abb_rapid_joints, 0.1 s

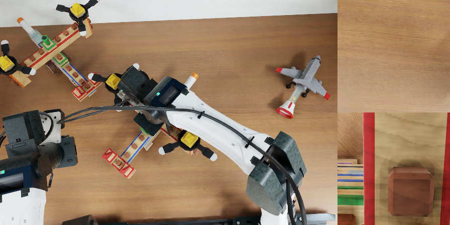R joints 47 113 99 -62 5 -2, 306 62 159, 22 12 -97, 74 -66 8, 31. L joints 11 56 55 -64 2 6, 218 283 209, 42 4 -91, 11 -99 0, 29. Camera 30 27 893, 36 -1 -93, -5 -100 -1
T_ROB_R: MoveAbsJ [47.1,113.1,99.2,-62.2,5.0,-1.7], vmax, fine, tool0;
T_ROB_R: g_MoveTo 31.5;
T_ROB_L: MoveAbsJ [11.2,55.6,55.3,-64.4,1.9,5.7], vmax, fine, tool0;
T_ROB_L: g_MoveTo 28.6;

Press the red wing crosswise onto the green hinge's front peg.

T_ROB_R: MoveAbsJ [47.2,111.6,97.0,-60.6,4.9,-2.1], vmax, fine, tool0;
T_ROB_R: g_MoveTo 0.0;
T_ROB_L: g_MoveTo 29.7;
